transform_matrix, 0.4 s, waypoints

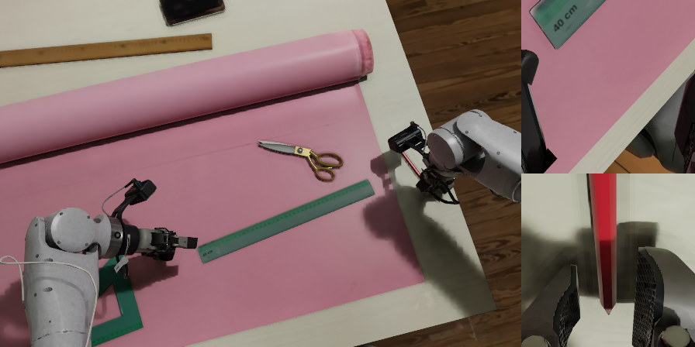R 440 -310 12, -13 -4 -99, 25 -97 0, 25. L 469 250 90, -20 -71 -68, -18 -66 73, 60. Camera 284 147 1100, 27 -9 -96, -30 -95 0
right matrix: 0.959 0.250 -0.133 0.440 0.247 -0.968 -0.037 -0.310 -0.138 0.003 -0.990 0.012; gripper: 0.025
left matrix: 0.963 -0.182 -0.198 0.469 -0.268 -0.656 -0.706 0.250 -0.001 0.733 -0.681 0.090; gripper: 0.060

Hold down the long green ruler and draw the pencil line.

right matrix: 0.959 0.251 -0.133 0.440 0.248 -0.968 -0.037 -0.310 -0.138 0.003 -0.990 0.033; gripper: 0.030
left matrix: 0.963 -0.182 -0.198 0.469 -0.269 -0.656 -0.705 0.250 -0.002 0.732 -0.681 0.089
